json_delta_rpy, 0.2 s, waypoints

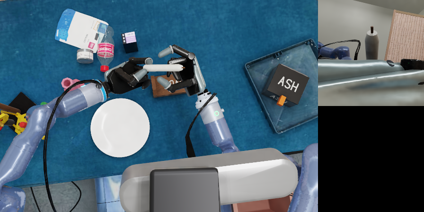R 463 -22 342, -1 89 46, 97 -9 21, 48, tips -36 75 134, -33 144 133, -28 83 92, -42 84 79, -72 97 92. L 474 21 317, 6 -75 66, 60 -51 -62, 16, tips 16 84 122, 13 124 123, 15 85 84, 29 85 71, 58 99 87. Camera 239 3 1121, 16 -1 -99, -6 -100 0

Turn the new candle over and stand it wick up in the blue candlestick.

{"right": {"position": {"x": -0.4, "y": 4.6, "z": 1.3}, "rotation": {"roll": 0.2, "pitch": 0.2, "yaw": 0.1}, "grip": 0.47, "thumb": {"thumb_x": 0.1, "thumb_y": 0.5, "thumb_z": -0.2}, "index": {"index_x": 0.0, "index_y": 0.1, "index_z": 0.0}, "little": {"little_x": -0.1, "little_y": 0.1, "little_z": 0.1}}, "left": {"position": {"x": 0.2, "y": 0.2, "z": -0.2}, "grip": 0.00, "thumb": {"thumb_x": 0.0, "thumb_y": -0.4, "thumb_z": 0.3}, "index": {"index_x": -0.1, "index_y": -0.5, "index_z": -0.2}, "little": {"little_x": -0.1, "little_y": -0.1, "little_z": -0.1}}}
